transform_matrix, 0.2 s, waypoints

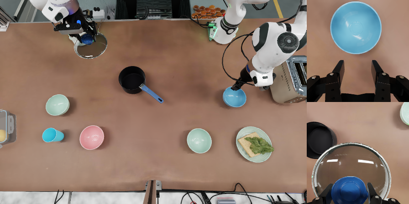R 294 -308 327, 1 0 -100, 9 -100 0, 63. L 471 465 171, -2 1 -100, 76 -65 -2, 50. Camera 827 26 940, -32 -1 -95, 0 100 -1
right matrix: 0.996 0.093 0.005 0.294 0.093 -0.996 0.003 -0.308 0.006 -0.002 -1.000 0.327; gripper: 0.063
left matrix: 0.648 0.761 -0.022 0.471 0.761 -0.648 0.006 0.465 -0.010 -0.020 -1.000 0.171; gripper: 0.050

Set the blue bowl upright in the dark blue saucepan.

right matrix: 0.996 0.091 -0.001 0.297 0.091 -0.996 -0.001 -0.311 -0.001 0.001 -1.000 0.333; gripper: 0.022
left matrix: 0.646 0.763 0.001 0.454 0.763 -0.646 0.003 0.506 0.003 -0.001 -1.000 0.170
